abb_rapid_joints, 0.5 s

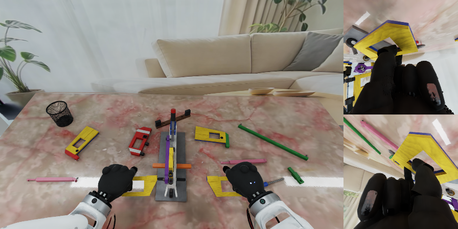R joints -118 -51 77 -110 -90 7 -9, 370 -222 81, 29 31 -90, -95 -4 -32, 11, tips 7 -145 184, 14 -154 178, -26 -133 97, -14 -131 88, 7 -125 77. L joints 64 -34 -2 -106 35 38 36, 372 116 74, 34 -34 -88, 93 2 36, 12, tips -34 139 189, -30 144 180, -41 124 94, -31 126 85, -12 122 85. Camera 96 -12 689, 68 -1 -73, 0 -100 1
T_ROB_R: MoveAbsJ [-118.0,-51.3,76.9,-110.0,-90.1,6.8,-8.6], vmax, fine, tool0;
T_ROB_R: g_MoveTo 10.7;
T_ROB_R: Set_thumb [6.8,-145.5,184.1];
T_ROB_R: Set_index [13.7,-153.8,177.6];
T_ROB_R: Set_middle [-26.1,-133.2,96.6];
T_ROB_R: Set_ring [-13.6,-130.6,87.8];
T_ROB_R: Set_little [7.3,-125.0,76.9];
T_ROB_L: MoveAbsJ [63.7,-34.4,-2.1,-105.6,34.8,38.2,36.0], vmax, fine, tool0;
T_ROB_L: g_MoveTo 11.6;
T_ROB_L: Set_thumb [-34.5,139.3,188.9];
T_ROB_L: Set_index [-30.3,144.3,180.3];
T_ROB_L: Set_middle [-40.7,123.7,93.6];
T_ROB_L: Set_ring [-30.6,125.7,85.2];
T_ROB_L: Set_little [-12.0,122.5,84.7];

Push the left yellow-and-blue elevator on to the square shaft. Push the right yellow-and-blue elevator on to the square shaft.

T_ROB_R: MoveAbsJ [-113.9,-56.7,70.1,-107.3,-95.8,10.0,-8.4], vmax, fine, tool0;
T_ROB_R: g_MoveTo 0.0;
T_ROB_R: Set_thumb [6.7,-145.4,184.2];
T_ROB_R: Set_index [13.6,-153.9,177.8];
T_ROB_R: Set_ring [-13.7,-130.7,87.8];
T_ROB_L: MoveAbsJ [63.8,-34.7,-1.9,-105.4,34.9,38.2,35.9], vmax, fine, tool0;
T_ROB_L: g_MoveTo 0.0;
T_ROB_L: Set_thumb [-35.1,138.7,189.2];
T_ROB_L: Set_index [-30.7,145.1,180.8];
T_ROB_L: Set_ring [-30.7,125.8,85.1];
